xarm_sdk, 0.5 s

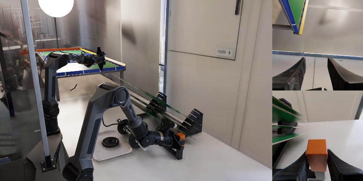R 489 -215 100, 93 6 -36, 4 -100 -5, 32. L 451 615 379, 72 69 -2, -5 7 100, 41. Camera -114 -886 610, 46 84 -29, 87 -48 0
right.set_servo_cartesian([489.2, -215.2, 100.3, -171.4, -68.4, -5.6])
right.set_gripper_position(269)
left.set_servo_cartesian([451.3, 615.3, 378.9, 91.0, 4.9, 133.9])
left.set_gripper_position(351)

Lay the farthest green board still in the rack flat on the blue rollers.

right.set_servo_cartesian([489.1, -215.2, 100.3, -171.3, -68.4, -5.8])
right.set_gripper_position(0)
left.set_servo_cartesian([438.0, 461.1, 401.5, 96.7, 6.1, 113.0])
left.set_gripper_position(284)
